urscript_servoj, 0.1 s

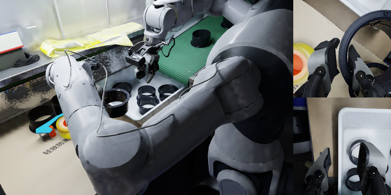R joints 29 -78 -11 -92 16 -10 66, 365 90 304, 3 33 -94, 100 -3 2, 40. L joints 26 -14 -36 -103 0 -34 -55, 438 266 275, 30 -57 -77, -84 -54 7, 12. Camera -95 656 746, 50 -63 -59, -78 -62 0
servoj([0.5011, -1.3552, -0.1914, -1.6093, 0.2871, -0.1782, 1.1456]) # right
rq_move(171) # right
servoj([0.4545, -0.2415, -0.6201, -1.8021, 0.0075, -0.5854, -0.9548]) # left
rq_move(230) # left

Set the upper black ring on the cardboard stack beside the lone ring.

servoj([0.4979, -1.2985, -0.2186, -1.6727, 0.2796, -0.0681, 1.1211]) # right
servoj([0.4765, -0.1637, -0.6216, -1.7941, -0.0035, -0.6025, -0.9161]) # left
rq_move(255) # left
